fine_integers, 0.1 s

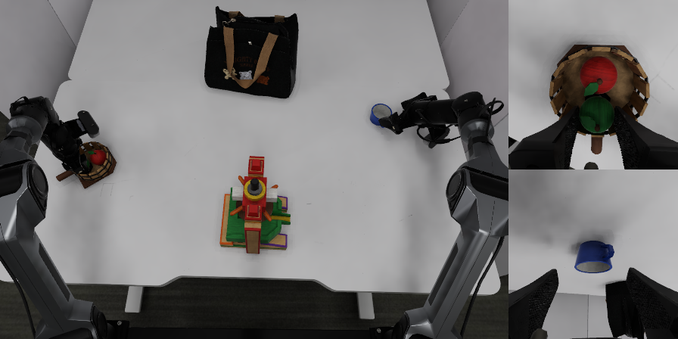R 568 -377 62, 50 40 -77, -63 78 -1, 83. L 404 457 39, -2 2 -100, -79 -61 0, 41. Camera -3 -9 848, 44 1 -90, 3 -100 0
56845,-37707,6154,-8228,23253,2897,8303,40401,45694,3871,-28120,13796,453,4146

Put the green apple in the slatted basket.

56841,-37720,6147,-8224,23249,2892,8320,40400,45593,3174,-28174,13805,547,3904
